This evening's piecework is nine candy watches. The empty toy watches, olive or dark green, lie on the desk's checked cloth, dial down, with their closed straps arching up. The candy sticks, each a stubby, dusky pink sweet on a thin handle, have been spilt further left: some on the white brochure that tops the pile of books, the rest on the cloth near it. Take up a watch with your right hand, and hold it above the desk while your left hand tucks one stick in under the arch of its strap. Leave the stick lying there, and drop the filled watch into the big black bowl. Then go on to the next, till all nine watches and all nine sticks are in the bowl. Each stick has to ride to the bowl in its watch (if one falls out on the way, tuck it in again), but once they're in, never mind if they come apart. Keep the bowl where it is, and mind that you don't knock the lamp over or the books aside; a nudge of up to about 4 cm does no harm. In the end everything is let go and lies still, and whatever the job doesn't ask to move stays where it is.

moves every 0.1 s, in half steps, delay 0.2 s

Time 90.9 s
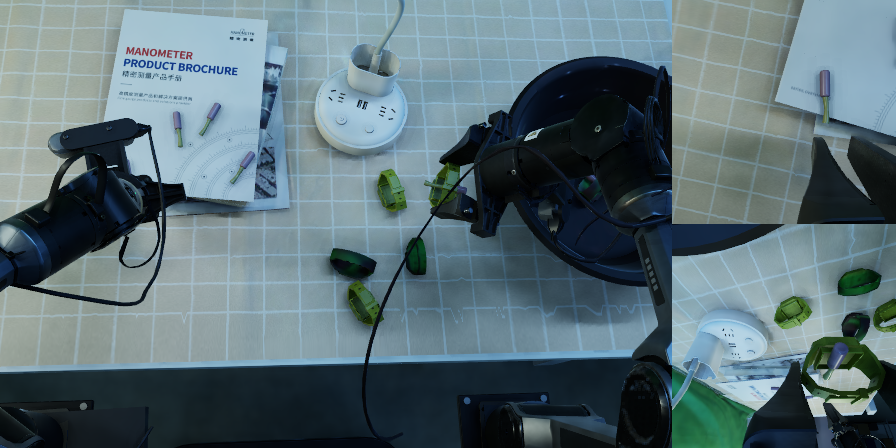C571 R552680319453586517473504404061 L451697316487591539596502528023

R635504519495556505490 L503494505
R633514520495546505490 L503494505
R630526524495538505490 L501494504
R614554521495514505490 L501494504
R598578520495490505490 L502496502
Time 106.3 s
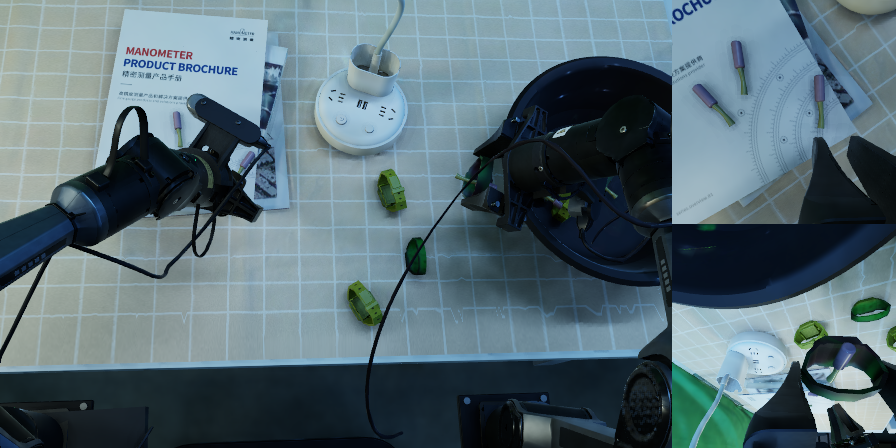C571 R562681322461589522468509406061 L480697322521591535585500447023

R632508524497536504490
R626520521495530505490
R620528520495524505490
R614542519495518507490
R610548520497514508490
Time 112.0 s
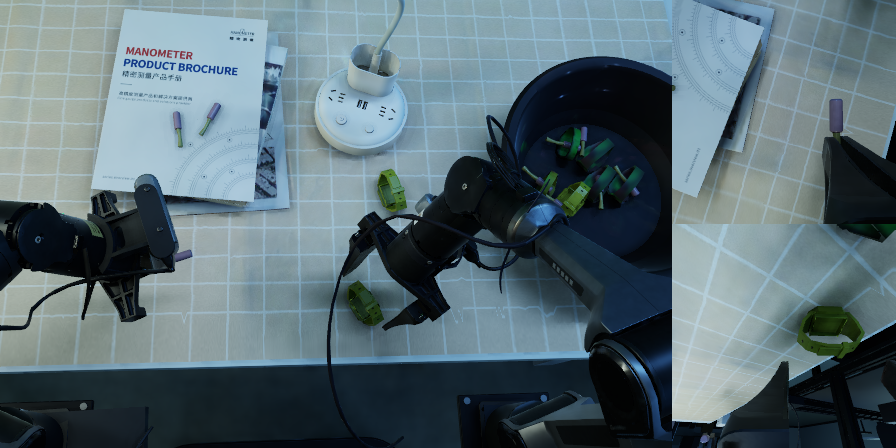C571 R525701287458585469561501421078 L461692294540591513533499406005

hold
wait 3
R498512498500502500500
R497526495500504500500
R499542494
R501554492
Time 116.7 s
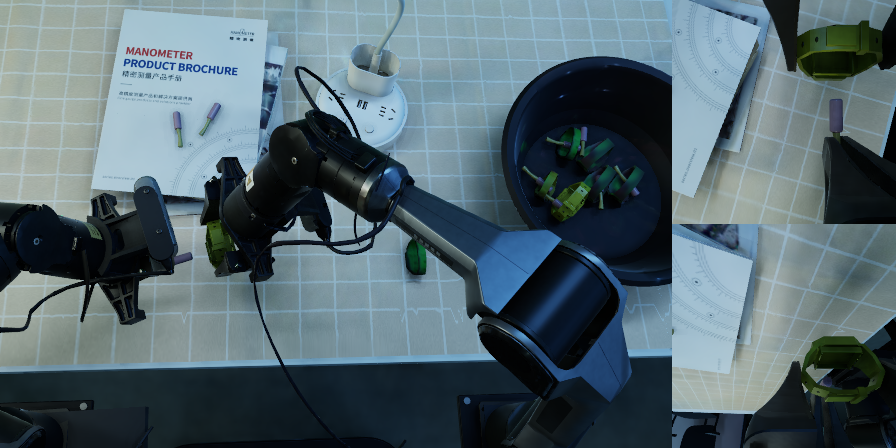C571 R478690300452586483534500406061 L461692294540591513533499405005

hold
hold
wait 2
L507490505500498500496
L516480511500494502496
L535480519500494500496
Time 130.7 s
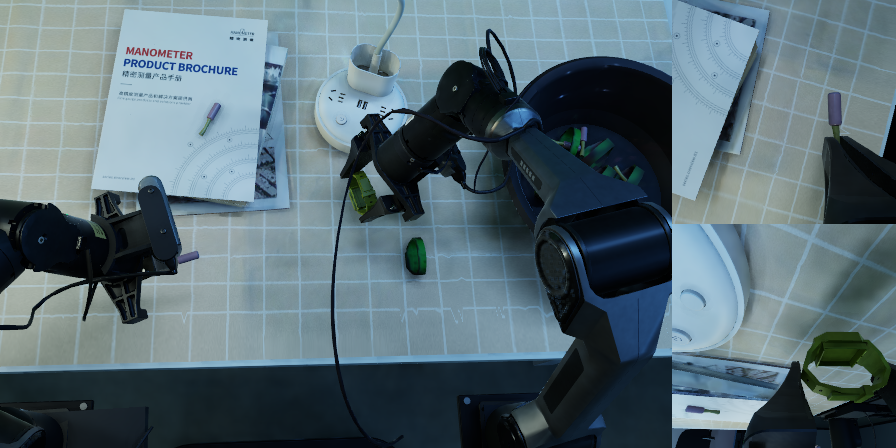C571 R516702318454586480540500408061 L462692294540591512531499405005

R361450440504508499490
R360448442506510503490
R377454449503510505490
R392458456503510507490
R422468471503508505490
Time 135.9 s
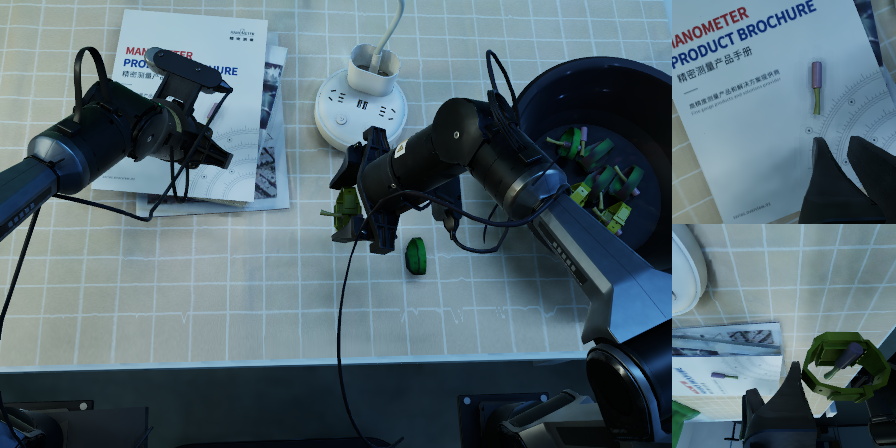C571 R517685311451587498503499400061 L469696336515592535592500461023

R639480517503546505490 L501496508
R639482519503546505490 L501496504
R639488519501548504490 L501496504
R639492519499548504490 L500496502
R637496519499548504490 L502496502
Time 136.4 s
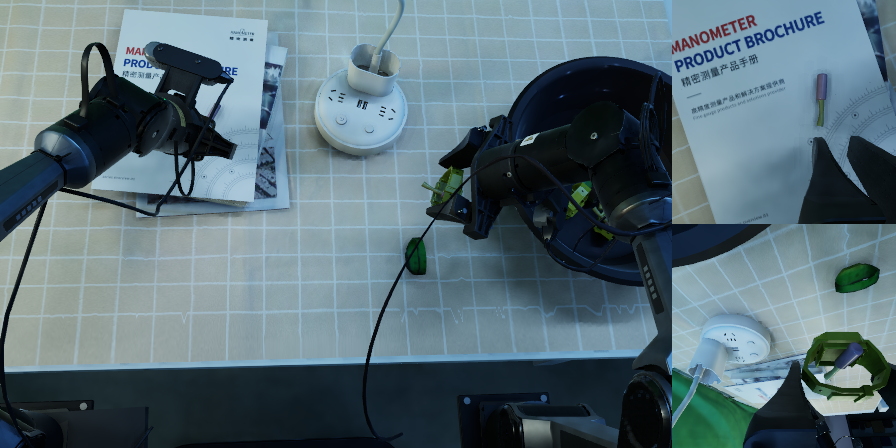C571 R551681319453586519466502406061 L469697338515592537594499465023

R636496521499548504490
R636500525499544504490
R635506527497538504490
R628522524497528504490
R622534522497520504490
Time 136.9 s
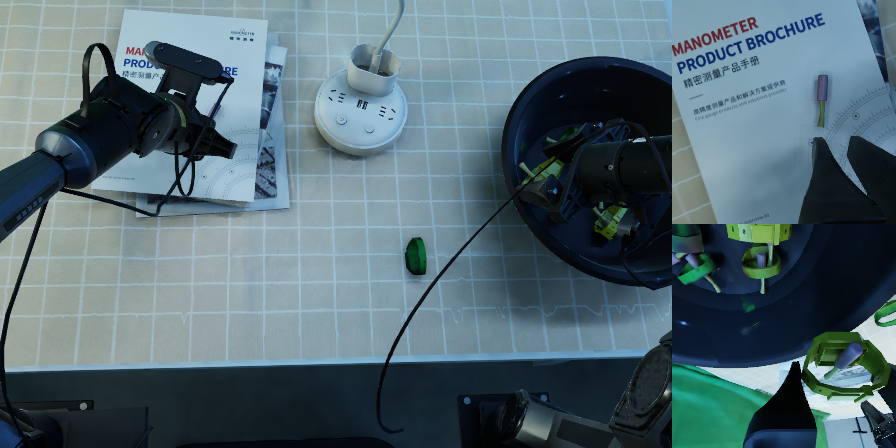C571 R581681325462586533436502423061 L469696339514591538594500465023

R612546521499510504490
R608554520
R594550519
R582546517504498503490
R559530513
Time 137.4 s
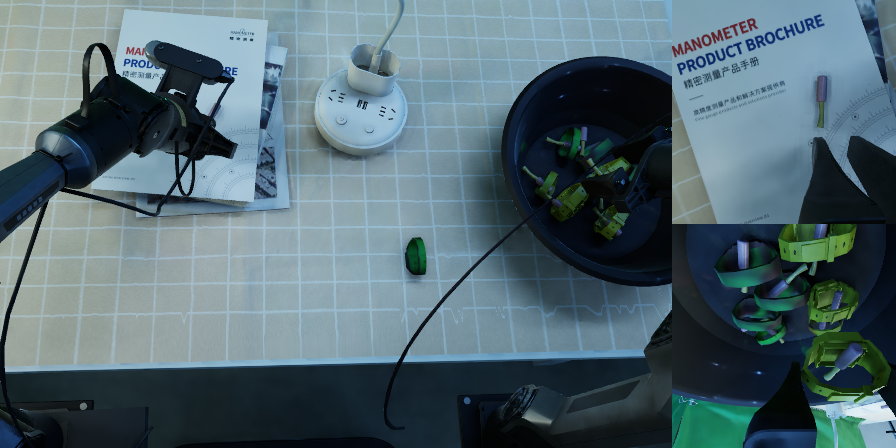C571 R605691330464587535430500429061 L469696339514591538594500465023

R541520508504496501490
R520508504
R508502501
hold
hold
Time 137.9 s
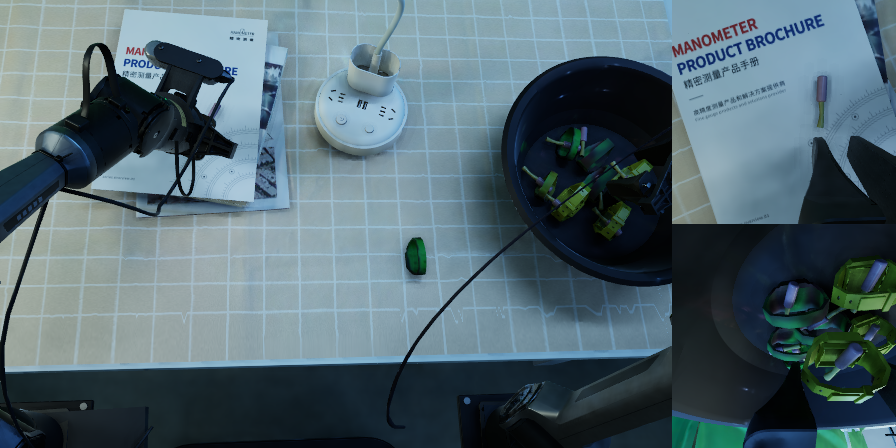C571 R613696332464586535431501427061 L469696339514591538594500465023

hold
hold
hold
hold
hold
hold
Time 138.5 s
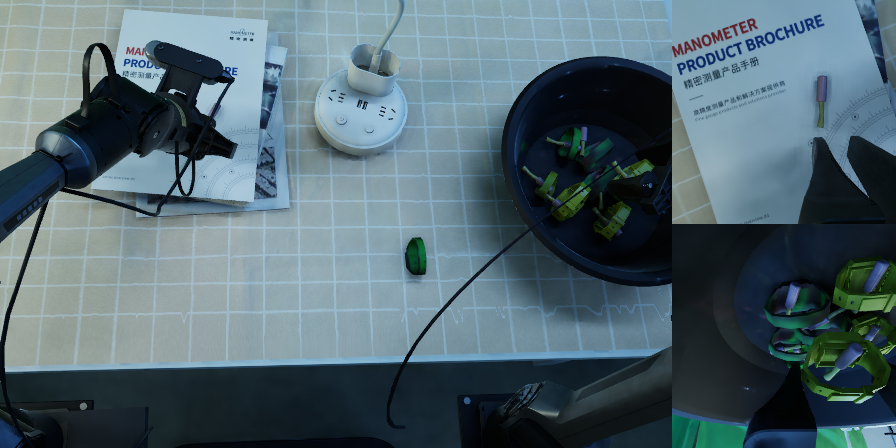C571 R614695332463586536431501427061 L469696339514591538594500465023

hold
hold
R500500500500500500519 L502510511
R500500500500502500519 L507520520500504500500
R500500500500502500513 L509536530500508500500
L510550534498510502500
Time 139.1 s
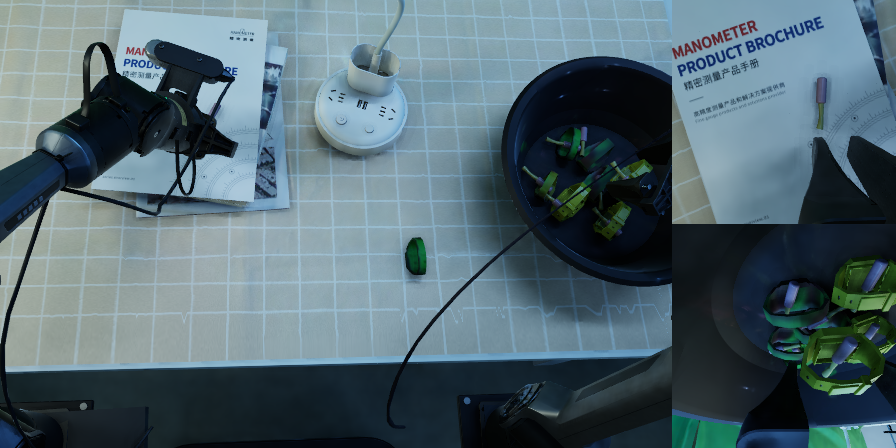C571 R613695331463586536431501427077 L470697340515591539594500465023

R496482497500502498500 L505548525498506502500
R492464497503502496500 L502540513
R450450483507496495500 L499524504
R406444470509488496500 L496514501
R366448457513480494500 L494512499
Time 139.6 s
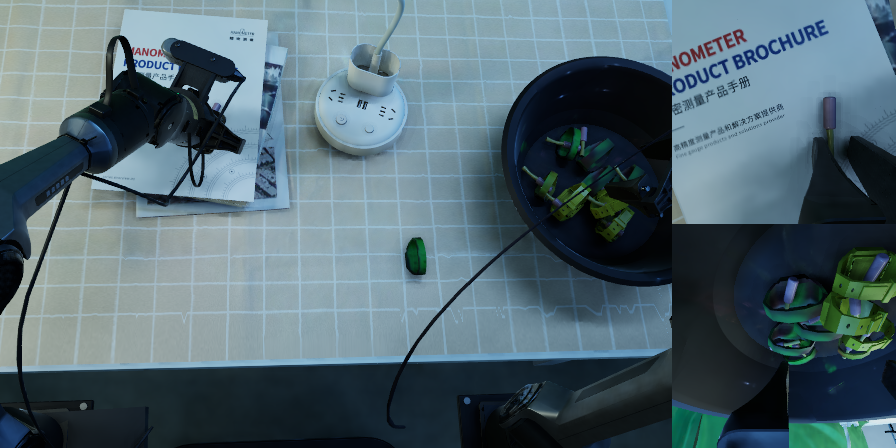C571 R612691331464586538431503428078 L472704345516591538592501460023

R347454456516474493500 L494512497
R344464455520470491496 L494512497498500500477
R346470455524466490500 L492512497498500500477
R344480455524458492495 L493510495496500499491
R344488453523454494500 L495510493
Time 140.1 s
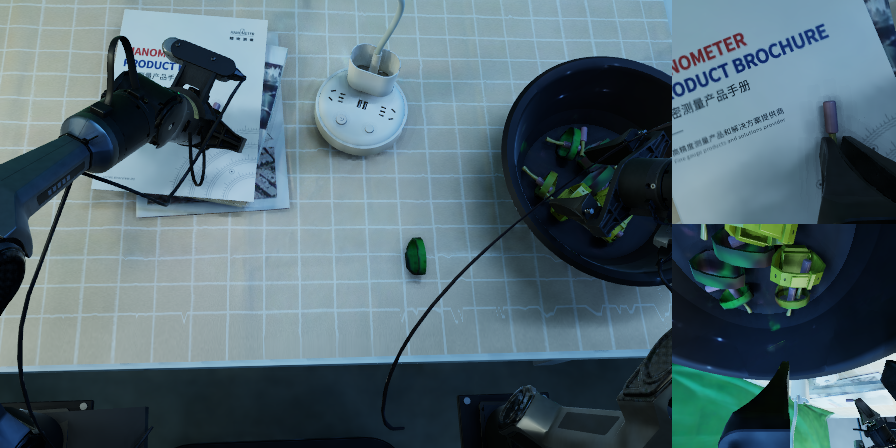C571 R582682321460583539446512417076 L472704346516591539592500460005

R346510453514448499500 L496490491
R346528451508446501500 L496470489
R358558454493446503500 L488458443493522507496
R368578455481446503500 L483446403490544508496
R391586464475454502495 L480450364491564506496
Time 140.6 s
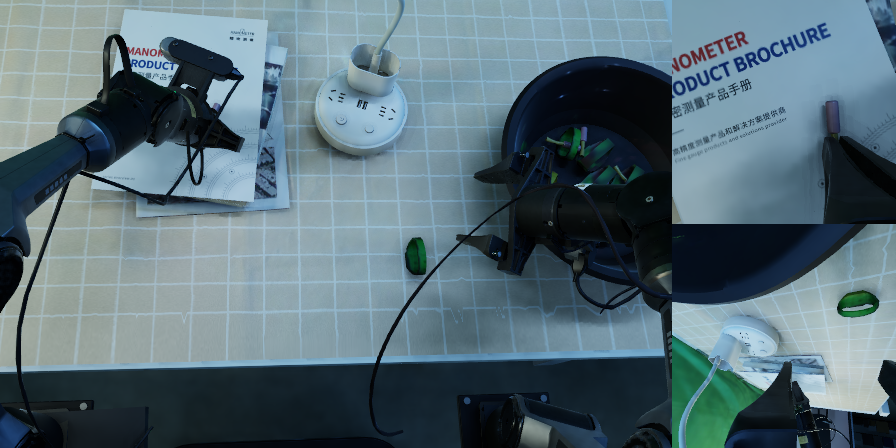C571 R548684310446580526480518404073 L471703343516592536591500458005

R408586469474462499495 L478462341491576504496
R435566478482474499500 L476472333494578499496
R455546488490482498500 L476476333497580495496
R476522498498490498500 L479478350504570491496
R489510504 L483478369506562489496
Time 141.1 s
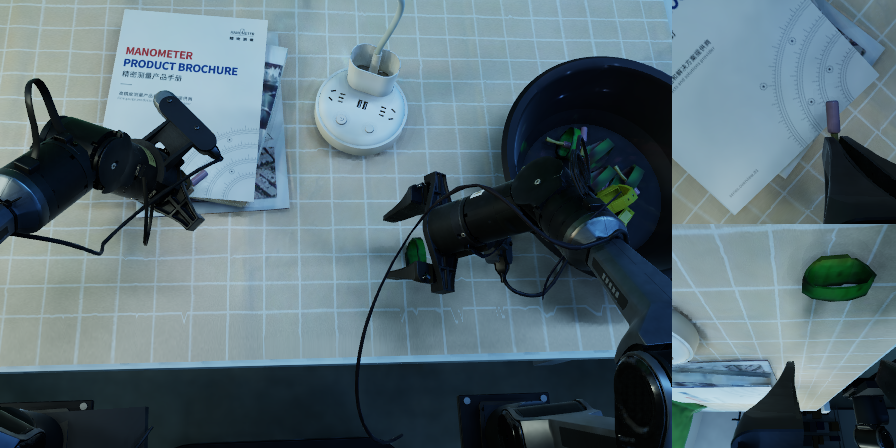C571 R530699302442581497506501400069 L464695312529594519560498420005

R497504506 L489482404508544489496
R499502506 L494486432506530491496
R499502504 L499488463503516494496
R499502504 L501490482503508496496
R499502504 L501492492
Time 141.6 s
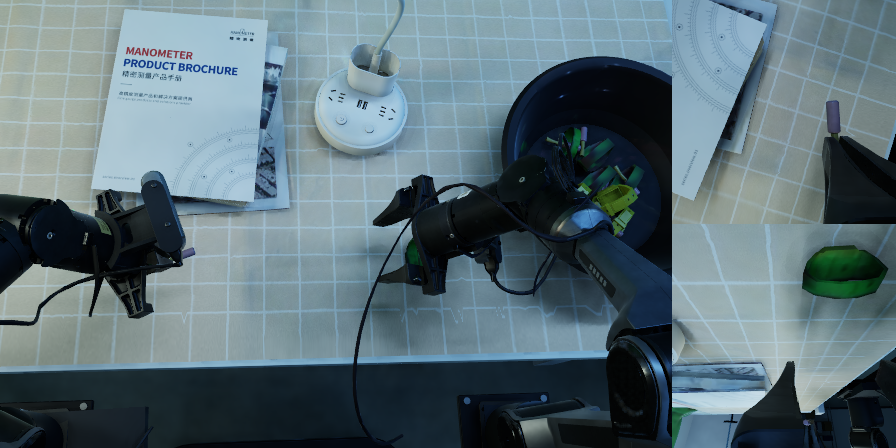C571 R529700302442581496507501400069 L462693294539591512533499406005

L501494492
L501492494
L501492494
L501494496
L501496496
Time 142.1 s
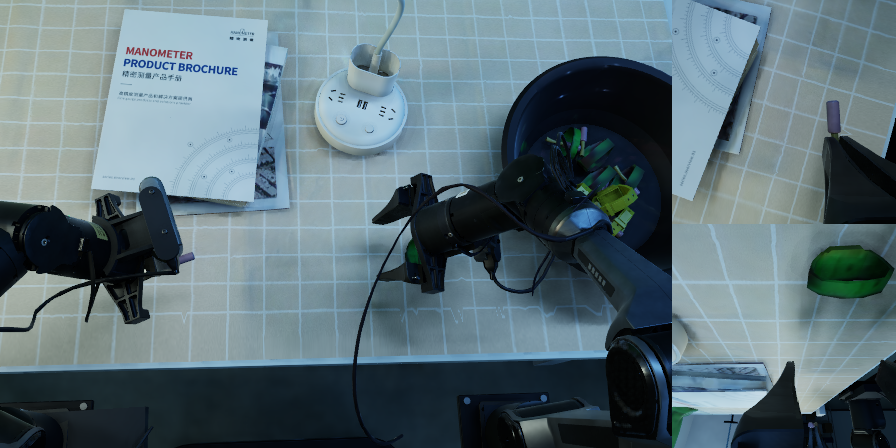C571 R529700303442582497507502400069 L462692294540591513533499405005

hold
hold
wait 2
R508514499
R516526501
R531538500
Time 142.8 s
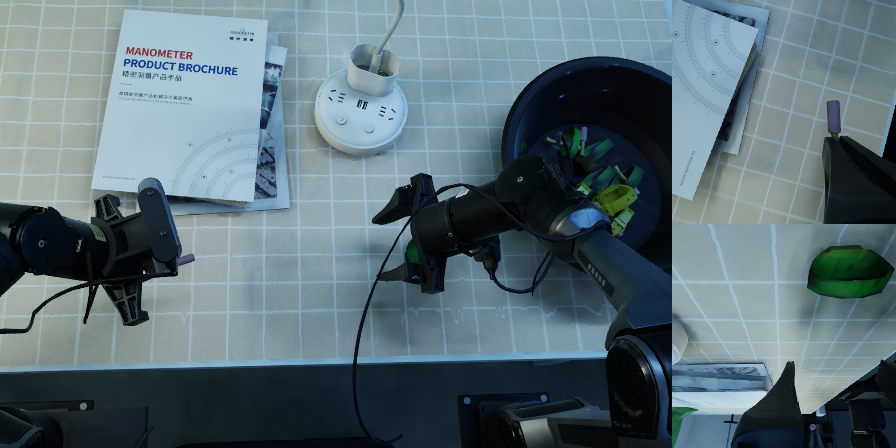C571 R529700303443582497508502400069 L462692294540591513532499405005

R541546499498500502500
R545546498
R545542498
R537532497
R529524497
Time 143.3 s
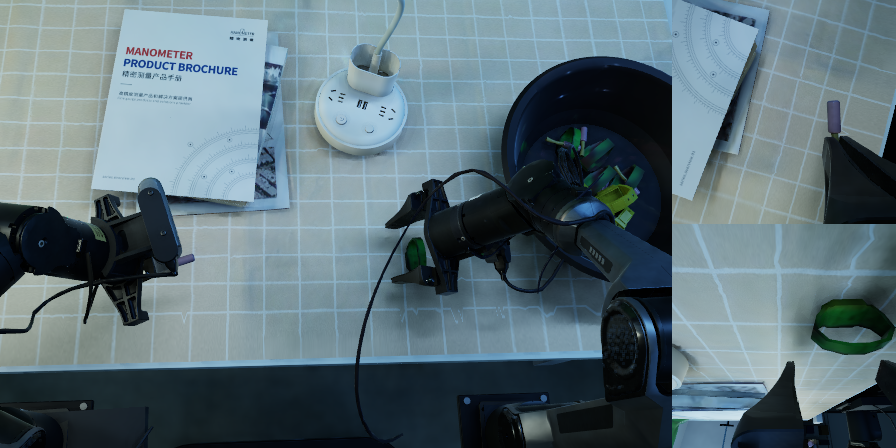C571 R536708304443582496510502400069 L462692294540591513532499405005

R517514495
R509508494
R503504492498504502494
R501502494498504502494
R501502494
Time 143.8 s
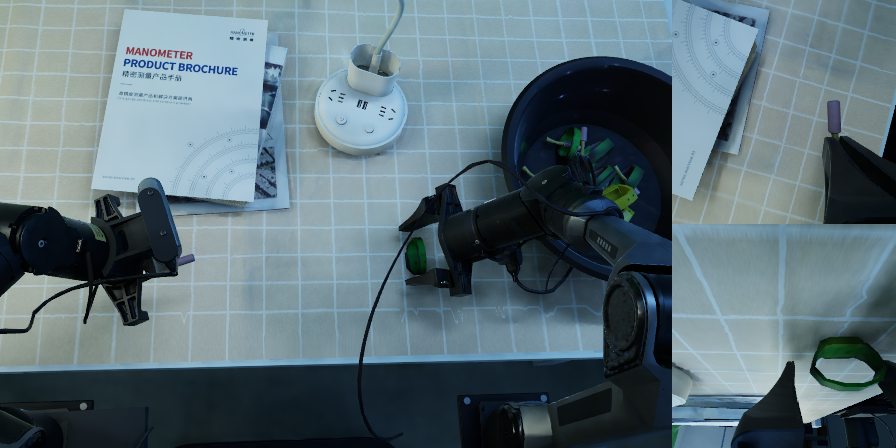C571 R540712304443582496510503401066 L462692294540591513532499405005

R499502494
R501502496
hold
R500500498500500500479
R500500498500500500479
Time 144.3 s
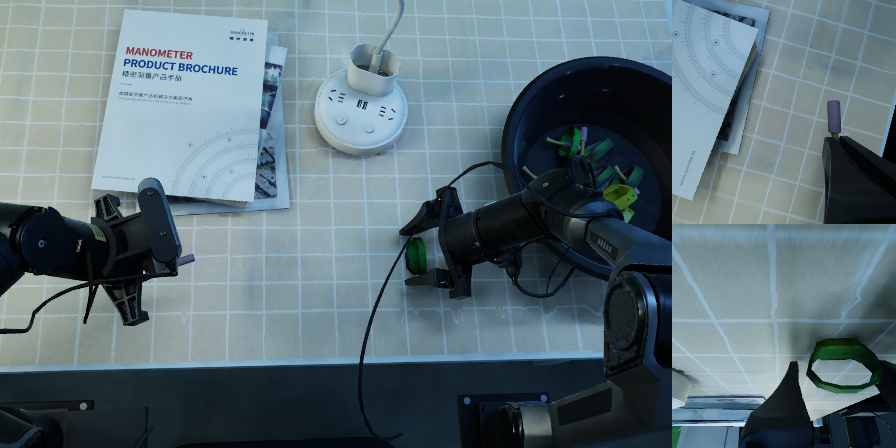C571 R540712304442582496509502400064 L462692294540591513532499405005

R500500500500500500490
R500500500500500500492
R500500500500500500492
R500500500500500500492
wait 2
R486488499
R470476499
R434454496500496500490
R405436497500490500490
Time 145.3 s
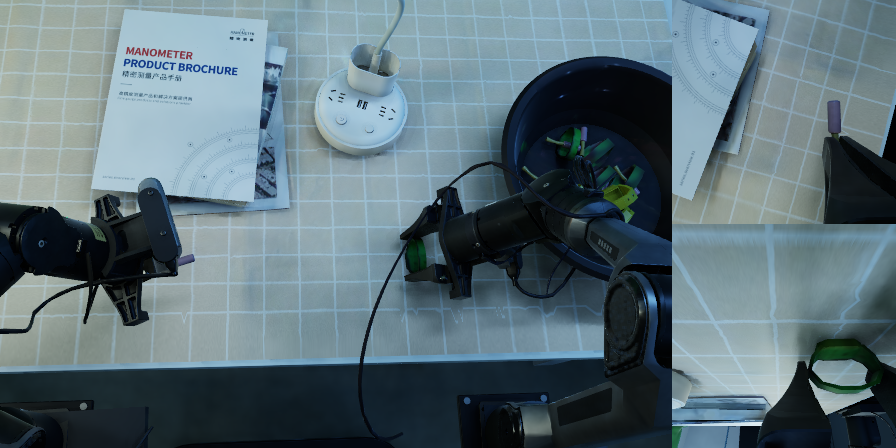C571 R539711303442582496508501400051 L462692294540591513532499405005

R374434497500480498490
R355438492500472498490
R346442488498470498490
R342448485498472500490
R344452486496480499490
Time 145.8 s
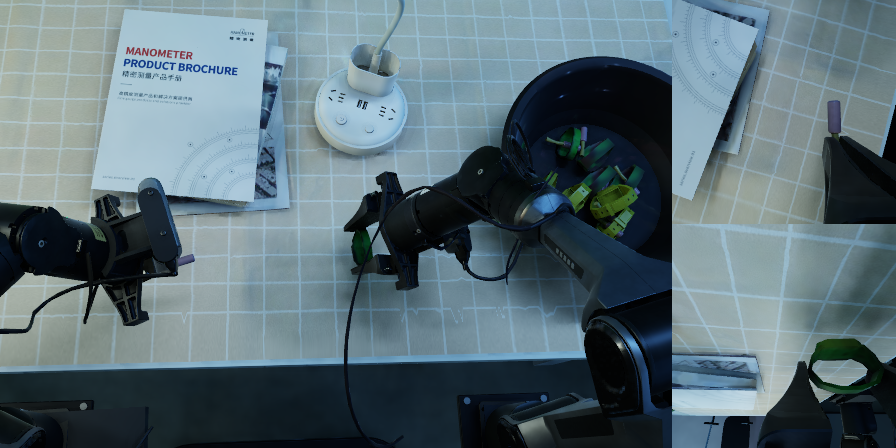C571 R514700303444582490522503402051 L462692294540591513532499405005

R346454484496484499490
R364458487498490500490
R382462487498494500490
R417472489
R443480491
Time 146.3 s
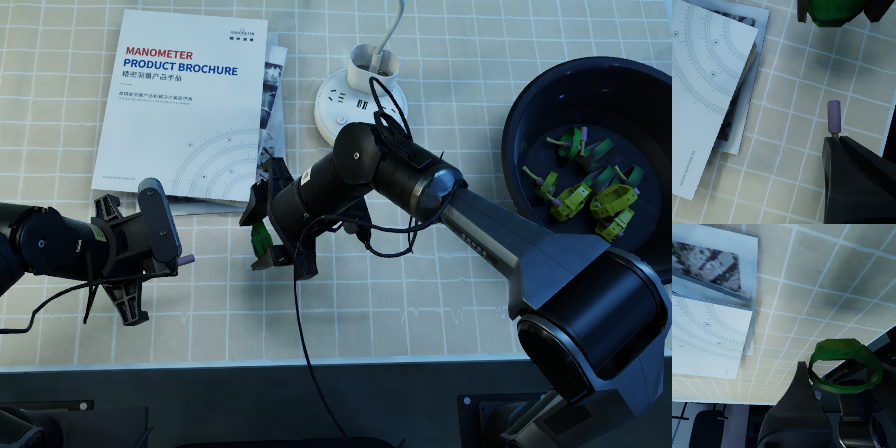C571 R484692301445582483532502405051 L462692294540591513532499405005

R471488493
R487492494
R495494495
R497494495
R496494497
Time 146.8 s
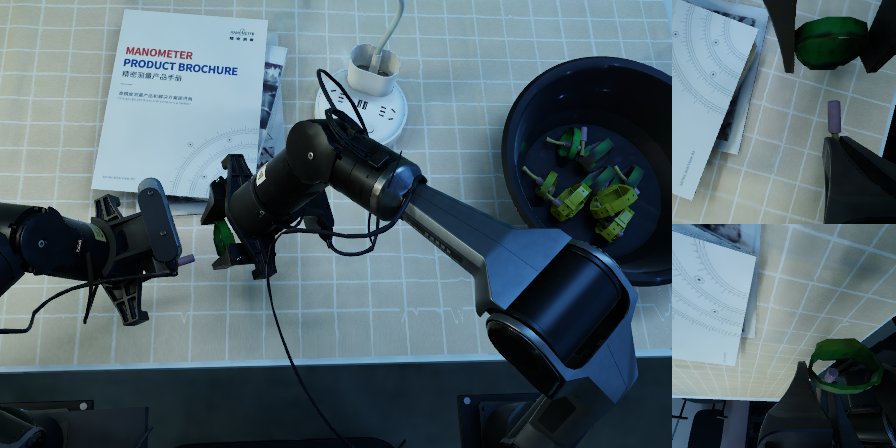C571 R477690300445582483531501405051 L462692294540591513532499405005

R496496497
R498498498
hold
hold
hold
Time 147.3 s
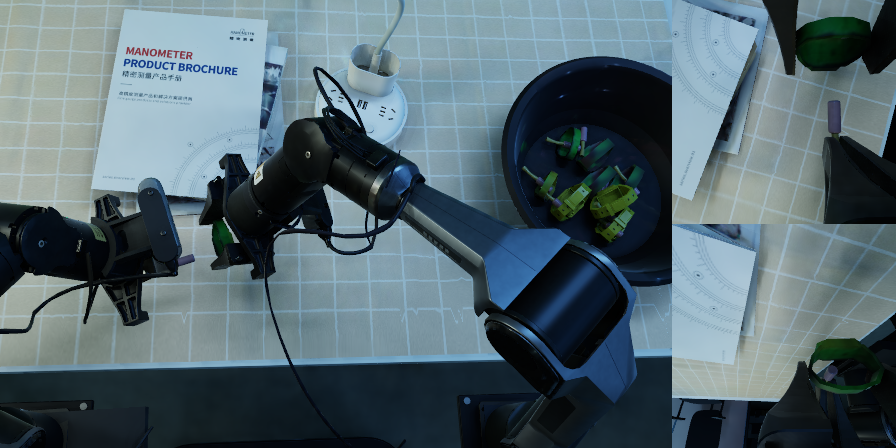C571 R477690300446582482532501405051 L462692294540591513532499405005

hold
L508488510500498498496
L515476517501496496496
L536474525501496494496
L553478530
L566490530
L568498531
L554502528
L542504526
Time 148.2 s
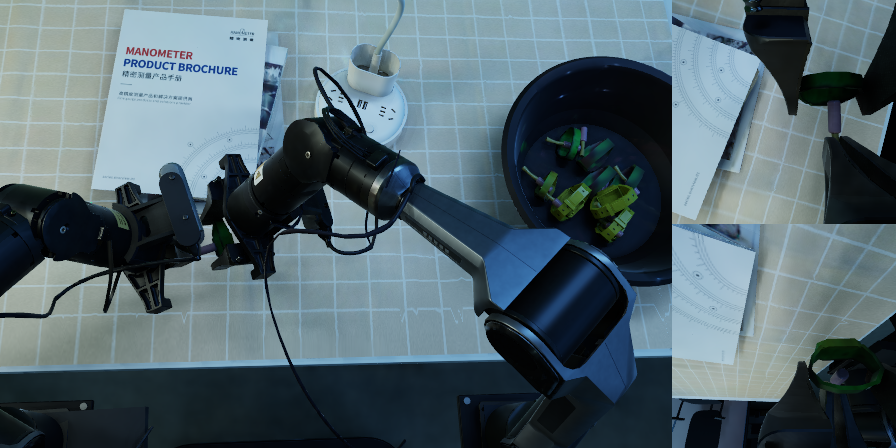C571 R477690300446582482532501405051 L471689297542590512533496406005

L525504521
L515502517
L508500514
L506498513
L506498513504500501515
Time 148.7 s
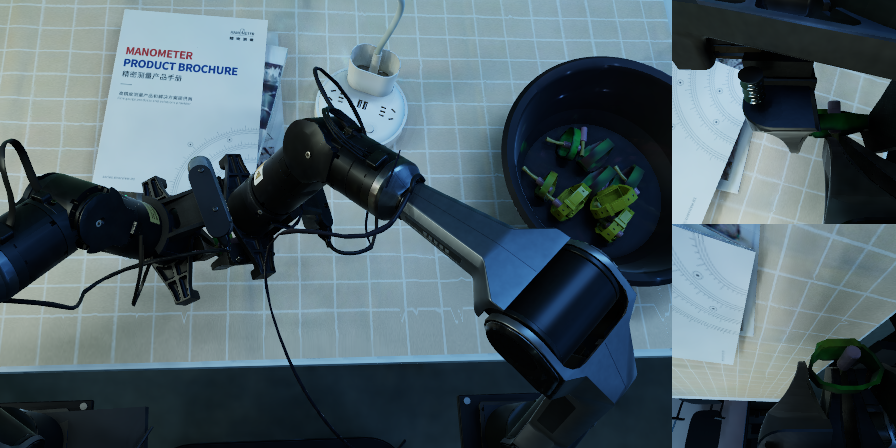C571 R477690300446582482532501405051 L475690298542590512534496406005

L506498513504500501515
L504498511504500501511
L503500507
hold
hold
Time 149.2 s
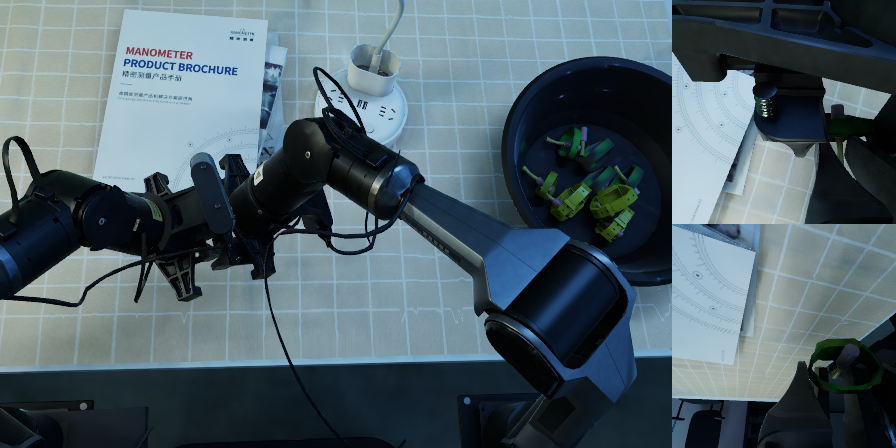C571 R477690300446582482532501405051 L476689300542590513534498406019

hold
L487498496
L473496491
L443492479
L419490467
R515498505 L412486459
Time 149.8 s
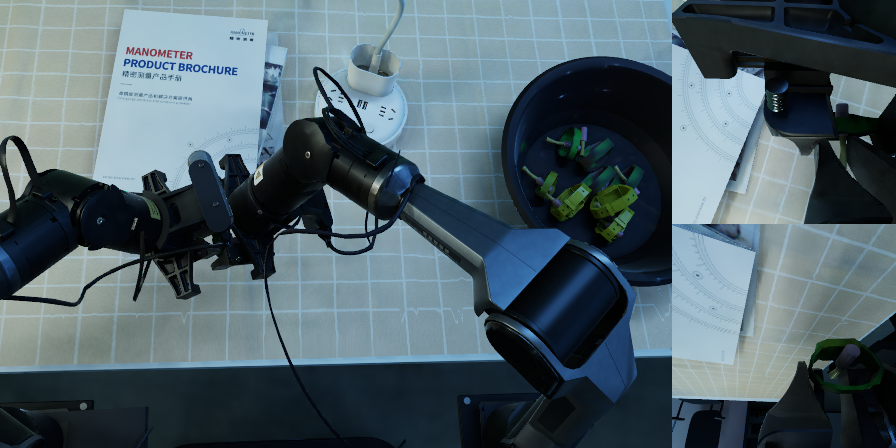C571 R477690300446582482532501405051 L473689301542590516535500406019

R531496508500504500490 L419484457494504499500
R566492516498510498490 L442486463494504499500
R599486524496514497490 L459490468
R626480533496520497490 L478496474
R640480536496524497490 L489500480
